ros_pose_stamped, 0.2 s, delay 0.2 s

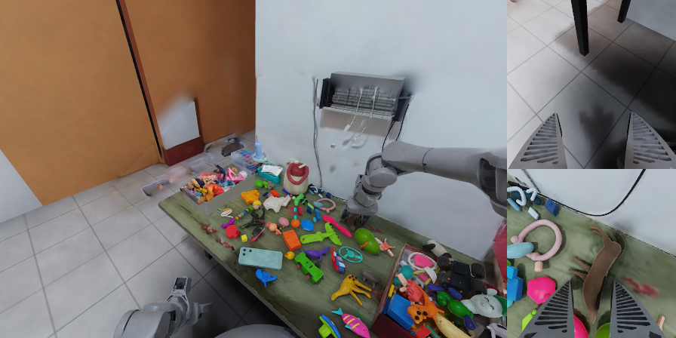R 645 -384 20, 28 -9 -96, -26 -97 2, 70. L 403 249 -169, 48 0 -88, 0 -100 0, 119. Base. Camera 40 24 670, 84 0 -54, 0 -100 0
right_pose: {position: {x: 0.6449, y: -0.3840, z: 0.0200}, orientation: {x: 0.981, y: -0.126, z: 0.144, w: 0.029}}
right_gripper: {position: 0.0701}
left_pose: {position: {x: 0.4031, y: 0.2491, z: -0.1694}, orientation: {x: 0.969, y: 0.001, z: 0.249, w: 0.001}}
left_gripper: {position: 0.1187}
base: {forward: 0.0000, left: 0.0000, turn_left: 0.000}

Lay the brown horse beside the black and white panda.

right_pose: {position: {x: 0.6435, y: -0.3828, z: 0.0191}, orientation: {x: 0.982, y: -0.124, z: 0.142, w: 0.029}}
right_gripper: {position: 0.0603}
left_pose: {position: {x: 0.4031, y: 0.2491, z: -0.1694}, orientation: {x: 0.969, y: 0.001, z: 0.249, w: 0.000}}
base: {forward: -0.0001, left: 0.0000, turn_left: 0.000}
